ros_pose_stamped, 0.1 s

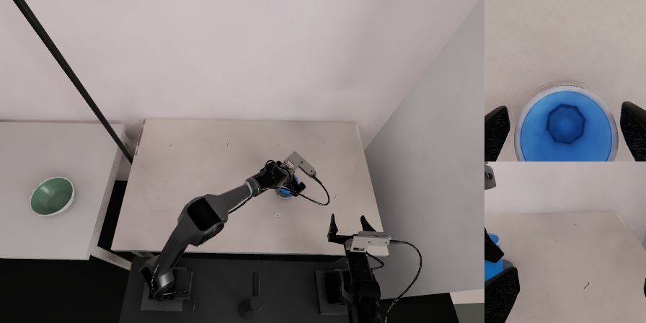R 181 -303 149, 98 -5 -19, -4 -100 2, 94. L 354 -139 80, 32 -38 -87, -76 -65 1, 92. Camera -92 43 1000, 49 0 -87, 1 -100 1
right_pose: {position: {x: 0.1808, y: -0.3034, z: 0.1490}, orientation: {x: 0.773, y: -0.012, z: 0.634, w: 0.021}}
right_gripper: {position: 0.0938}
left_pose: {position: {x: 0.3540, y: -0.1391, z: 0.0798}, orientation: {x: 0.879, y: -0.401, z: 0.234, w: 0.112}}
left_gripper: {position: 0.0923}

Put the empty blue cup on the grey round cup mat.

left_pose: {position: {x: 0.3471, y: -0.1309, z: 0.0973}, orientation: {x: 0.879, y: -0.400, z: 0.234, w: 0.111}}
left_gripper: {position: 0.0938}
